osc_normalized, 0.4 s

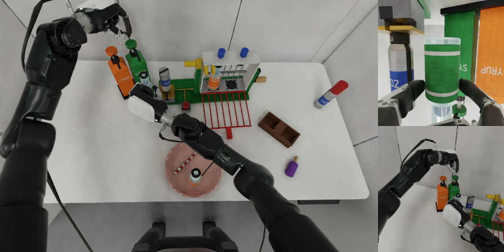R 560 124 120, 99 -1 -15, 1 100 -1, 40, tips 4 118 185, 6 181 179, 0 118 110, -25 125 117, -49 124 113. L 668 168 252, 11 -41 -91, 95 -21 21, 0, tips 1 146 180, 3 157 179, 10 119 114, 34 124 118, 58 125 113. Camera 151 2 717, 40 -3 -92, -2 -100 3

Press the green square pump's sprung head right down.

[0.145, 0.023, -0.010, 0.002, -0.003, 0.003, 1.00, 0.000, 0.000, 0.000, 0.000, 0.000, 0.000, 0.000, 0.000, 0.000, 0.000, 0.000, 0.000, 0.000, 0.000, 0.000, 0.000, 0.000, 0.000, 0.000, 0.000, 0.000, 1.00, 0.000, 0.000, 0.000, 0.000, 0.000, 0.000, 0.000, 0.000, 0.000, 0.000, 0.000, 0.000, 0.000, 0.000, 0.000]
